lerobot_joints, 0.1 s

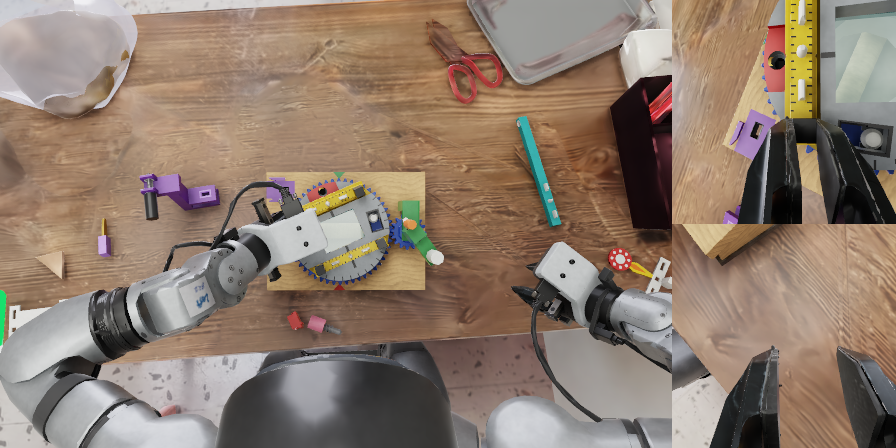R joints -62 -109 117 -14 59 -23 21, 175 -255 93, 40 44 -80, 76 -65 3, 31. L joints -53 65 -52 -44 -50 60 9, 271 55 116, 55 -46 -70, -84 -35 -43, 12. Camera 106 9 737, 24 -1 -97, -5 -100 0
{"right_j1.pos": -61.9, "right_j2.pos": -109.0, "right_j3.pos": 116.6, "right_j4.pos": -13.9, "right_j5.pos": 59.2, "right_j6.pos": -23.0, "right_j7.pos": 20.6, "right_grip.pos": 38, "left_j1.pos": -52.6, "left_j2.pos": 65.2, "left_j3.pos": -52.5, "left_j4.pos": -43.6, "left_j5.pos": -49.8, "left_j6.pos": 59.5, "left_j7.pos": 8.7, "left_grip.pos": 15}

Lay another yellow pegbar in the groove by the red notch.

{"right_j1.pos": -61.8, "right_j2.pos": -109.0, "right_j3.pos": 116.6, "right_j4.pos": -13.9, "right_j5.pos": 59.2, "right_j6.pos": -23.0, "right_j7.pos": 20.6, "right_grip.pos": 40, "left_j1.pos": -52.3, "left_j2.pos": 65.0, "left_j3.pos": -52.9, "left_j4.pos": -43.6, "left_j5.pos": -49.6, "left_j6.pos": 59.2, "left_j7.pos": 9.0, "left_grip.pos": 0}
